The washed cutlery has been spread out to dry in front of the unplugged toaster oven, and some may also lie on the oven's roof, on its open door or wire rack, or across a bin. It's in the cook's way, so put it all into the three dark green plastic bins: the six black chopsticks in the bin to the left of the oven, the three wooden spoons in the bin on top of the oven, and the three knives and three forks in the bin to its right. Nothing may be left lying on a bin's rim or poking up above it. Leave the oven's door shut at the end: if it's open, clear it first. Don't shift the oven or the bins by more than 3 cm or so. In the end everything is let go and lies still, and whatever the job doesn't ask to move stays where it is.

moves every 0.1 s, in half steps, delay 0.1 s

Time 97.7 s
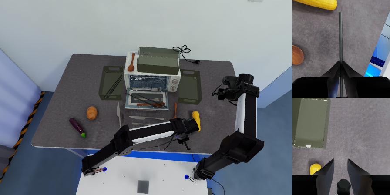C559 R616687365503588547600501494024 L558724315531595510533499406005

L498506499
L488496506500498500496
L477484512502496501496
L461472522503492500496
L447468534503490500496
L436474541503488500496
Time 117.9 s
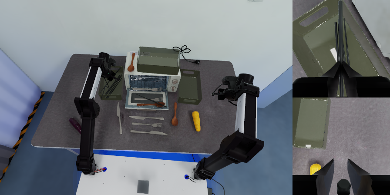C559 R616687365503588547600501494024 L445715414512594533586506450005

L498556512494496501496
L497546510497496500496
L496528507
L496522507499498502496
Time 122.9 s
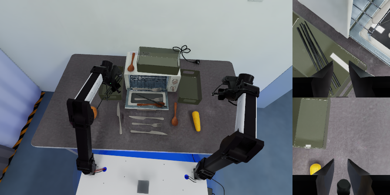C559 R616687365503588547600501494024 L459711394526592529555510417029

L554472462517534504500
L556474463517534504500
L560476464516536503500
L561478467514536501500
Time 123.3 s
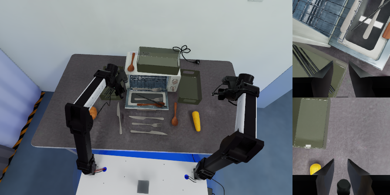C559 R616687365503588547600501494024 L469707386531590530536518408029

L564484469513536503500
L565486471510538503500
L569492476509538505500
L569496479507538504500
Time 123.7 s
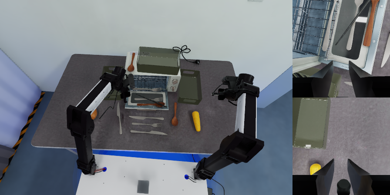C559 R616687365503588547600501494024 L482705381536589526513523404029

L571504483505540504500
L571508483502540504500
L572510484502540504500
L572510484499540504500
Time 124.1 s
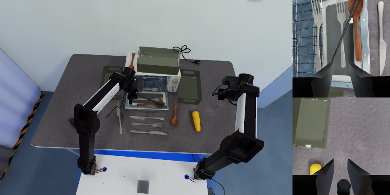C559 R616687365503588547600501494024 L494707378539590519491525403029

L544506490500526503500
L536508491500522503500
L539508493500522503500
L541510494500522503500
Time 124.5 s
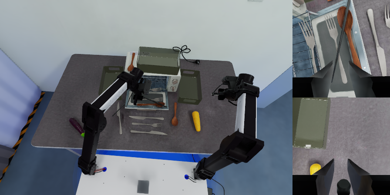C559 R616687365503588547600501494024 L504708377541591512473524407029

L529508490499516502500
L523506493499514502500
L521506499499512502500
L520508498499512502500
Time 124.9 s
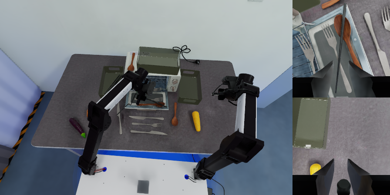C559 R616687365503588547600501494024 L509710376541591508464523410029

L518508494499512502500
L518506494500510500500
L517506495500510500500
L518506497499510502500
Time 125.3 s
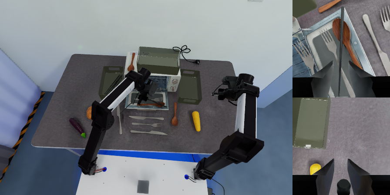C559 R616687365503588547600501494024 L513711376540591504458523412029

L515506497499508502500
L507504495
L503502497
hold
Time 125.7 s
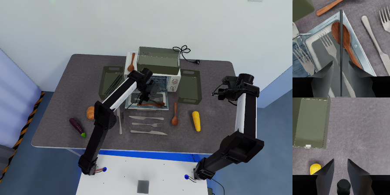C559 R616687365503588547600501494024 L514712375540592503455522414029

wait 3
L511520496500504500493
L517534495500506500493
L518534497500506500495
L513530503
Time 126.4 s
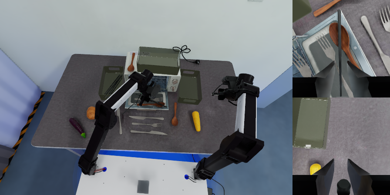C559 R616687365503588547600501494024 L516716375539592501453521415023

L508526506
L505524507
L505520507
L503516505
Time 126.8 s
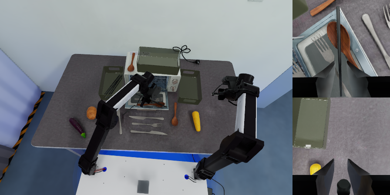C559 R616687365503588547600501494024 L517720375540592501452522415022

L503516505
L503518505
L503518505
L502512504
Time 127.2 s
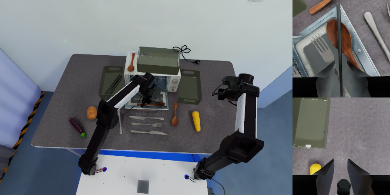C559 R616687365503588547600501494024 L518723376540592501452522415022

L500506503
hold
hold
L500502500500500500478
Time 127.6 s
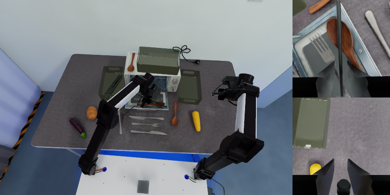C559 R616687365503588547600501494024 L518724376540592501452522415022

L500502500500500500478
L500502500500500500491
L500502500500500500495
hold
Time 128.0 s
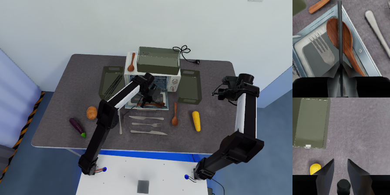C559 R616687365503588547600501494024 L518724376540592501452522415005

hold
L497486497
L495470493
L490434484
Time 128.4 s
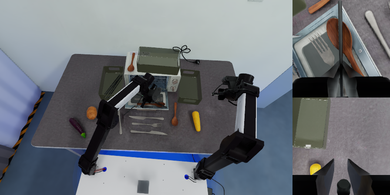C559 R616687365503588547600501494024 L518723376539592500452521415005

L486404479
L490424484
L496466489
L498498493
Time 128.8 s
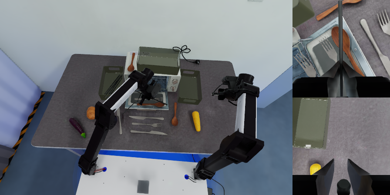C559 R616687365503588547600501494024 L516711374540591502452523415005

hold
hold
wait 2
L488488498500494500496
L476478498500490500496
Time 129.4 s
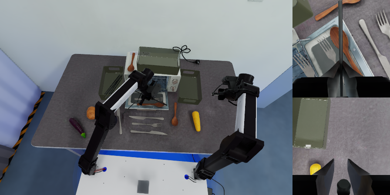C559 R616687365503588547600501494024 L516711373540592501452522415005

L452466499500478497496
L435462501501466496496
L427470505501458496496
L431478506503456497496
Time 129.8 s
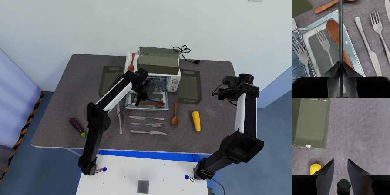C559 R616687365503588547600501494024 L504706371540591506468520408005

L432486504500454497496
L436486502500454497496
L436488502501452496496
L435490501503452497496
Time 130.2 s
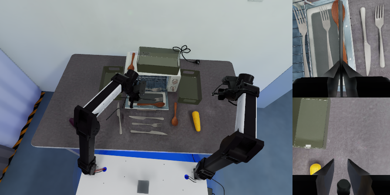C559 R616687365503588547600501494024 L494705369538592513490518402005

L433490502503452497496
L436490502503454497496
L435492504503454497496
L433492502503452497496
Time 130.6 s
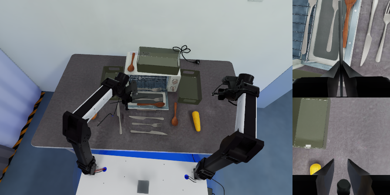C559 R616687365503588547600501494024 L479705367533592523522517404005

L432490504503452497496
L434490505503452497496
L434490505503452497496
L435492504503454497496
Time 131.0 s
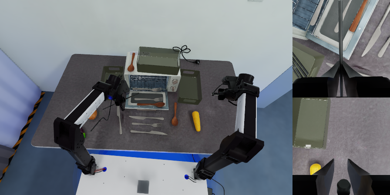C559 R616687365503588547600501494024 L467705366526592530549515414005

L435492504503454497496
L437492505503452497496
L436490512501452498496
L436490518503452500496
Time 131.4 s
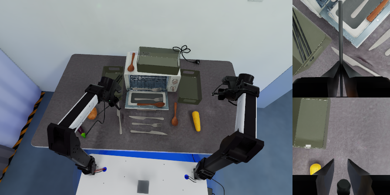C559 R616687365503588547600501494024 L457706365519592535569513428005

L441490537503458500496
L447488555504464498496
L462490572503476500496
L475492578502486501496
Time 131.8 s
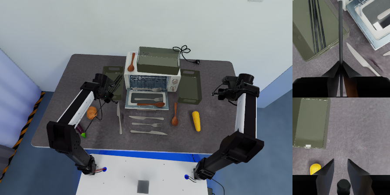C559 R616687365503588547600501494024 L446705373511592538585511448005

L485492578503494503496
L492494576
L494492577
L495490579
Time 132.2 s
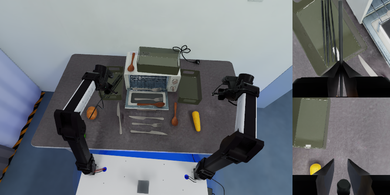C559 R616687365503588547600501494024 L446705388510592538586511450005

L495490576
L495492576
L497502573497500500496
L496512571
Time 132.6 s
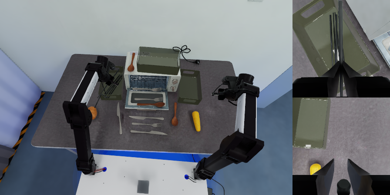C559 R616687365503588547600501494024 L446704402510592539586512450005

L499534558494500501496
L499548548493500499496
L499562533490500500496
L496570520490500500496
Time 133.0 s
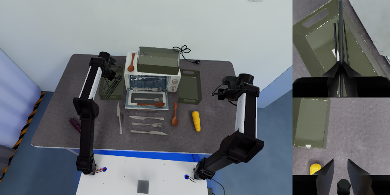C559 R616687365503588547600501494024 L446713413511593534586508450005

L495566509490498500496
L494554508494498501496
L494544508497496500496
L495526509
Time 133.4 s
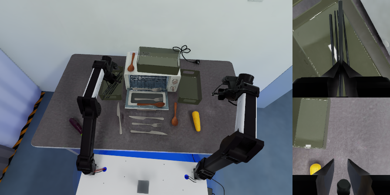C559 R616687365503588547600501494024 L446725413511596527586505450005

L497520510500498500496
L497520510
L495524506497498500496
L495520506
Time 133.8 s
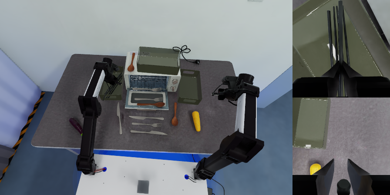C559 R616687365503588547600501494024 L446729414511596526587504450005

L495518503499498502496
L495514506
L495514509499498502496
L495516506
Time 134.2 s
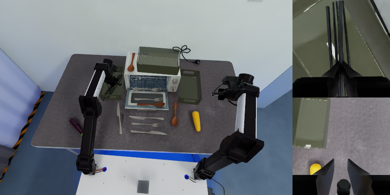C559 R616687365503588547600501494024 L446732414511596525587503450005

L494512501
L495502503
L495500503
L495500503
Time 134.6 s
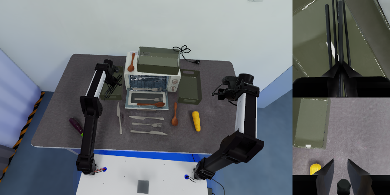C559 R616687365503588547600501494024 L446733414511597523587502450005

L495500503
L495500503
L495500503
L495500503
L497500503
L496500502
L495500503
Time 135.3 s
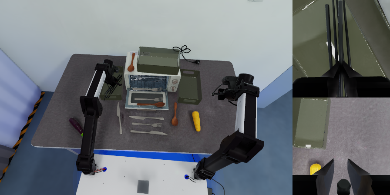C559 R616687365503588547600501494024 L446733414511597524587502451005

L495500503
L496500502
L496500502502498501525
L497500503502498501525
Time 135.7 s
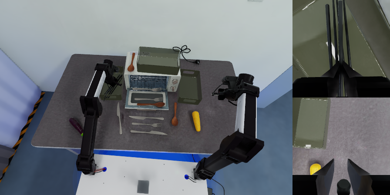C559 R616687365503588547600501494024 L446733414511597524587502451011

L496500505502498501517
L496496505
L495498503
L495498503
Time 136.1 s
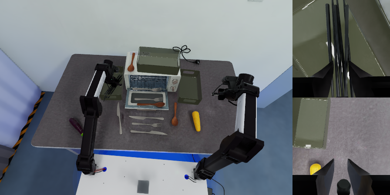C559 R616687365503588547600501494024 L446734414511597523587502451028

L496496505
L497480503
L497466500504498498500
L499438489509494489500
